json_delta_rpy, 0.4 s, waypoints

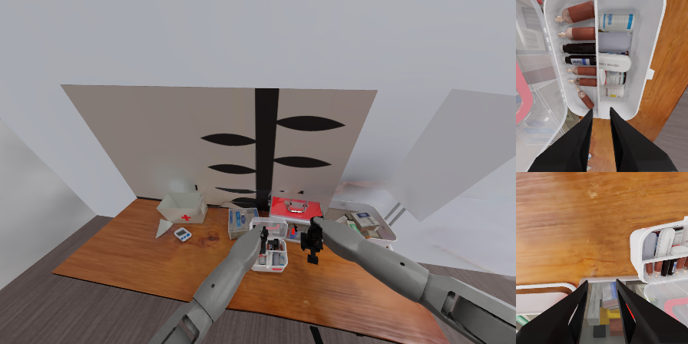R 536 -202 201, 0 0 -100, 23 97 0, 43. L 563 53 156, 16 -1 -99, -99 5 -16, 26. Base. Camera 151 59 974, 81 0 -58, 1 -100 0

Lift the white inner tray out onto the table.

{"right": {"position": {"x": 0.0, "y": 0.2, "z": 0.0}, "rotation": {"roll": 0.1, "pitch": 0.1, "yaw": 0.0}}, "left": {"position": {"x": -7.5, "y": -10.9, "z": -4.3}, "rotation": {"roll": -0.6, "pitch": 0.5, "yaw": -1.1}, "grip": 0.28}}
